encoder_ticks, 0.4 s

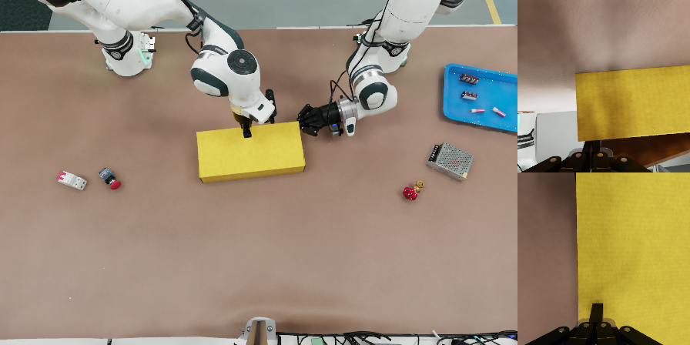R joints 16 31 39 -109 -25 129 -29, 375 -31 109, -1 -1 -100, 99 14 -1, 1. L joints -35 22 4 -149 -127 111 -4, 338 127 74, 16 -94 -29, 99 14 7, 4. Camera 875 20 1044, -35 -1 -94, 0 100 -1
2233,2395,2493,813,1761,3520,1719,1,1651,2301,2092,350,606,3311,2008,4

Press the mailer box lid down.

2230,2393,2492,804,1760,3538,1718,0,1649,2299,2091,344,611,3314,2003,0
